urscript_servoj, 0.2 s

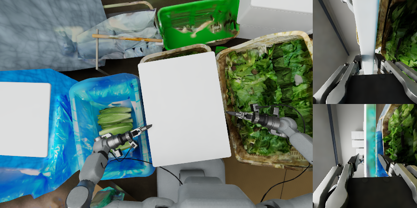R joints -154 -18 81 96 135 -33 -53, 421 -129 605, 20 98 -4, 2 -5 -100, 57. L joints 109 10 -20 -92 54 -29 -76, 350 289 592, 43 -90 1, 0 0 -100, 31. Camera 440 194 1684, 2 6 -100, 0 -100 -6
servoj([-2.6804, -0.3183, 1.4063, 1.6725, 2.3578, -0.5841, -0.9163]) # right
rq_move(110) # right
servoj([1.8999, 0.1680, -0.3530, -1.6004, 0.9406, -0.5099, -1.3291]) # left
rq_move(175) # left

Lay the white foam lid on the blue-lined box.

servoj([-2.6933, -0.3729, 1.3863, 1.6624, 2.3946, -0.5442, -0.9249]) # right
rq_move(107) # right
rq_move(255) # left
